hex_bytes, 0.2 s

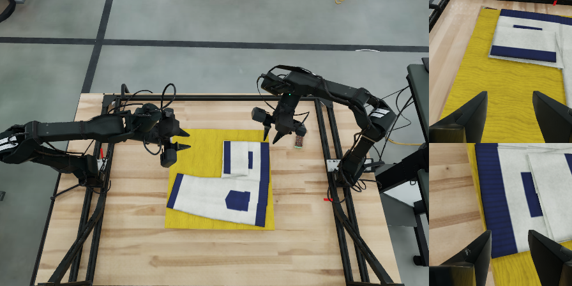R 190 876 411, -32 78 -54, -95 -22 23, 31. L -95 828 382, 79 61 9, 12 -1 -99, 37. Camera 1041, 0 91 41, 100 0 0

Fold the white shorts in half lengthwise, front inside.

80B8097F97A68248759B18487E2887800800800890
